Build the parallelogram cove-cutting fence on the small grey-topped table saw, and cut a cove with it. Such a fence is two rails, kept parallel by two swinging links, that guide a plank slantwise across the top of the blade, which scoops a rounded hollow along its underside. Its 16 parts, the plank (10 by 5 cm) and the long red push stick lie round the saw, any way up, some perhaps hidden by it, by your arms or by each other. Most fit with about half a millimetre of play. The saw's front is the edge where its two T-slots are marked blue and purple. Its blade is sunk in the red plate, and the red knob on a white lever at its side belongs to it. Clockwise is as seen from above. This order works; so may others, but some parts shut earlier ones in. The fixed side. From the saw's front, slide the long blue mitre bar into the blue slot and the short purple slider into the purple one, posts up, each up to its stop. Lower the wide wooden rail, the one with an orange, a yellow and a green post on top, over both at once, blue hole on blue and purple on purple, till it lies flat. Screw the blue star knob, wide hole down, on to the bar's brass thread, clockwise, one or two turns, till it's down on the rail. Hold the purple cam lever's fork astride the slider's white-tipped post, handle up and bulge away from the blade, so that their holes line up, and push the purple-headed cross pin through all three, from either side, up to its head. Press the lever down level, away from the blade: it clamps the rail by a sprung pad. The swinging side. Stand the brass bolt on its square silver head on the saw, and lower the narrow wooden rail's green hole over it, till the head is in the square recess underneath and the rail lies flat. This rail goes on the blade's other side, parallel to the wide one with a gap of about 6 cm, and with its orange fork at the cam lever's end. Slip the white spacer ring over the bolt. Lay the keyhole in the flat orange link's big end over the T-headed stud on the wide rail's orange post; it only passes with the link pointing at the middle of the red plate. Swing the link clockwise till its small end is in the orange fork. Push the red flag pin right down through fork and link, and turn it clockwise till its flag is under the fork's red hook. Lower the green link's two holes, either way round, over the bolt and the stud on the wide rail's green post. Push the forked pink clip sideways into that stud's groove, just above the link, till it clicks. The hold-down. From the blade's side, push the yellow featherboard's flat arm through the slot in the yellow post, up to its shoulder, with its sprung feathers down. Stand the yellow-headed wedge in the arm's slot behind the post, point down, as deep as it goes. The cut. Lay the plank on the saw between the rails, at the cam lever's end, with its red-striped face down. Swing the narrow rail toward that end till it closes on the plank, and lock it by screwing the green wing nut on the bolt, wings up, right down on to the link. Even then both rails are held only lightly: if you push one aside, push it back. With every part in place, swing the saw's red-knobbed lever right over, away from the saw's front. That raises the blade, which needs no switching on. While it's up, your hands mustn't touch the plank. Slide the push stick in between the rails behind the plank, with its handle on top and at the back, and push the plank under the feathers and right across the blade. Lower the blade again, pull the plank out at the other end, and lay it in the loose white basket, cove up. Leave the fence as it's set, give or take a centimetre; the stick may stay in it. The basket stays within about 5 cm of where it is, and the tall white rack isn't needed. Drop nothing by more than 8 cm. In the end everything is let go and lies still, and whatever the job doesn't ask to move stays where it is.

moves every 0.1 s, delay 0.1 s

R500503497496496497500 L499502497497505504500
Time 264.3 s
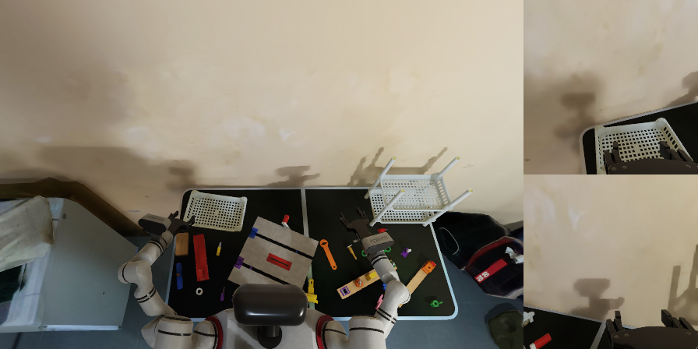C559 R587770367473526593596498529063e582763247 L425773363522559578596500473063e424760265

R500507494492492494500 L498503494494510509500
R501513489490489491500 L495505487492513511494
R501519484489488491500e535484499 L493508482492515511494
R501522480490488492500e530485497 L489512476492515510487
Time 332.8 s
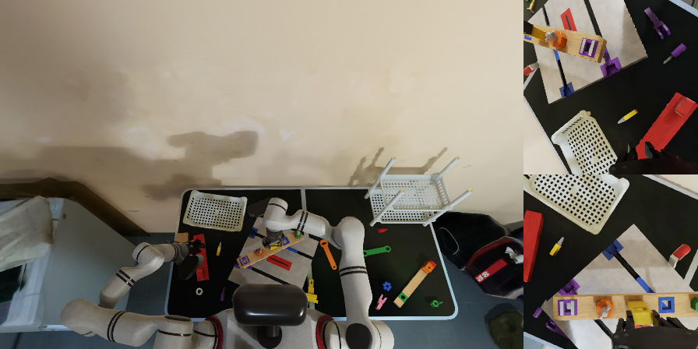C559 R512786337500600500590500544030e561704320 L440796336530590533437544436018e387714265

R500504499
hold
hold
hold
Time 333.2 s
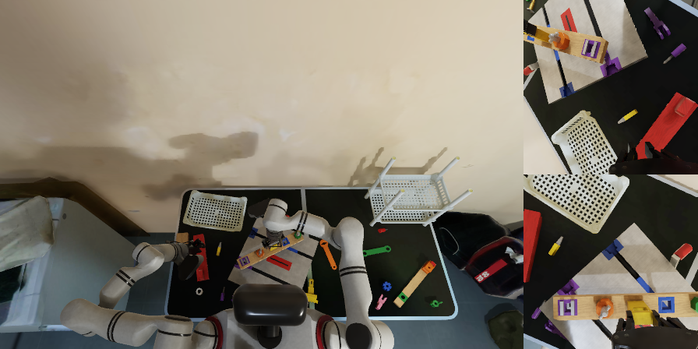C559 R512787337500600500590500544030e561705320 L440796336530590533437544436018e387714265

R500503500
R500506499
R500506499
R500506499
R500506500
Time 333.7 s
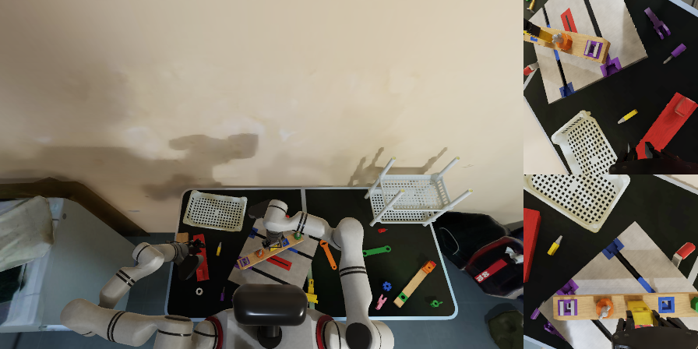C559 R512789337500600500590500544030e561706320 L440796336530590533437544436018e387714265

R500505500
R500505500
R500507500
R501506500
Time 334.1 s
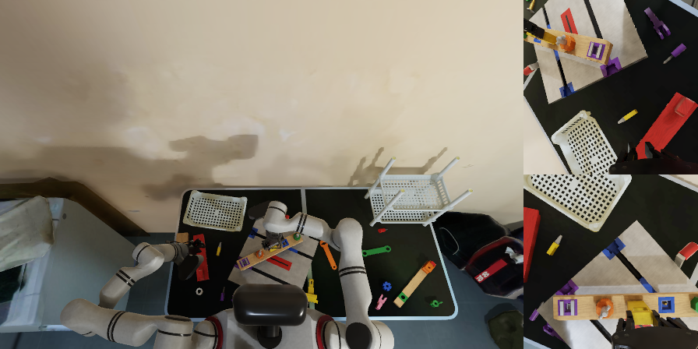C559 R512791337500600500590500544030e561707320 L440796336530590533437544436018e387714265

R500505500
R500506501
R501506501
R501506500
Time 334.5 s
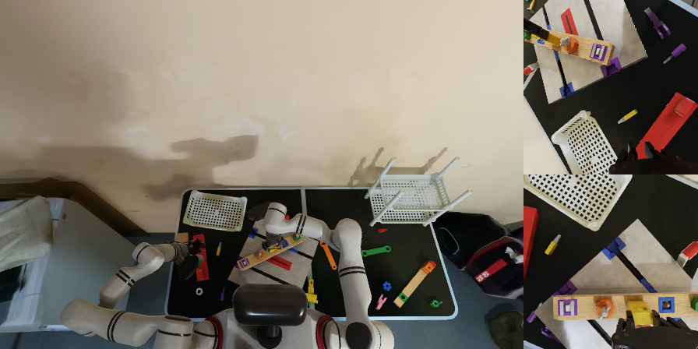C559 R512793337500600500590500544030e561708320 L440796336530590533437544436018e387714265

R500506500
R500505500
R500506501
R501507501
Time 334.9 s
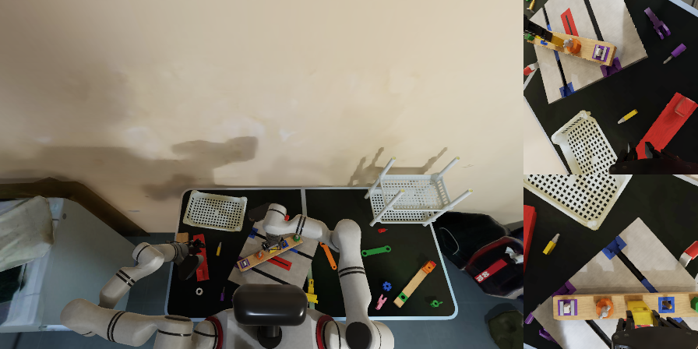C559 R512795337500600500590500544030e561709320 L440796336530590533437544436018e387714265

R501505500
R501505500
R500505500
R500505500
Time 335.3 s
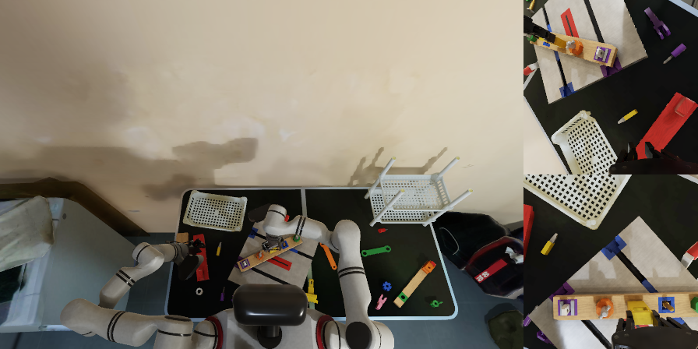C559 R512798337500600500590500544030e561711319 L440796336530590533437544436018e387714265

R501504500
R501503500
R501503500
R500502500
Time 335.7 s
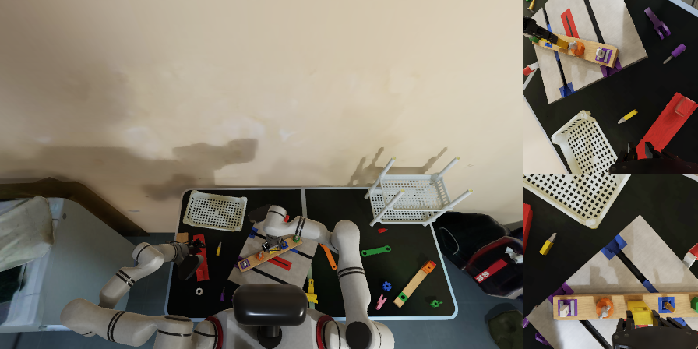C559 R512799337500600500590500544030e561712319 L440796336530590533437544436018e387714265

hold
R500500500
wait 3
R500500500500500500514
R500500500500500500509
R500500500500500500508
hold
